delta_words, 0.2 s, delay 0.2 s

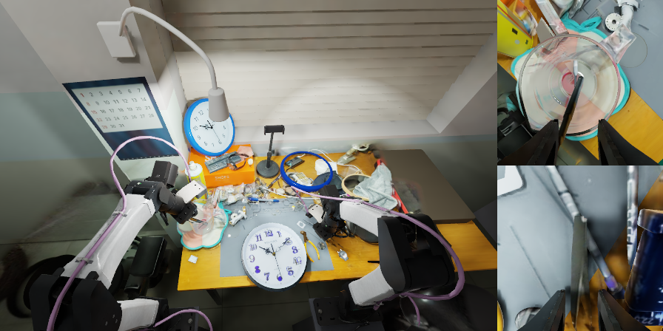R 296 801 334, 7 99 8, 84 -10 54, 22. L -193 649 350, 27 92 29, 75 -1 -66, 27. Camera 822, 0 76 65, 100 0 0

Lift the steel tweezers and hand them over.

R left 1 down 5 near 1 tipnear 1 open 1 L left 1 up 21 near 5 tipaway 0 open 1
